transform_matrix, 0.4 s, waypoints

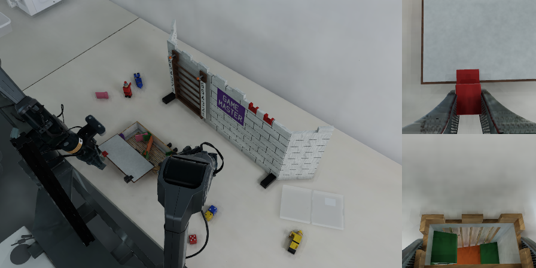R 261 4 31, -3 68 -73, -100 -4 0, 84. L 114 175 57, 38 1 -92, 1 -100 0, 20. Camera -108 -512 1010, 43 43 -79, 70 -71 -1
right matrix: 0.026 -0.999 -0.031 0.261 -0.730 -0.040 0.683 0.004 -0.683 0.005 -0.730 0.031; gripper: 0.084
left matrix: 0.925 0.014 0.381 0.114 0.012 -1.000 0.008 0.175 0.381 -0.003 -0.925 0.057; gripper: 0.020

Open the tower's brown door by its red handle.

right matrix: 0.025 -0.999 -0.039 0.259 -0.735 -0.045 0.676 0.002 -0.677 0.012 -0.736 0.029; gripper: 0.043
left matrix: 0.926 0.014 0.378 0.115 0.012 -1.000 0.007 0.175 0.378 -0.002 -0.926 0.057; gripper: 0.033
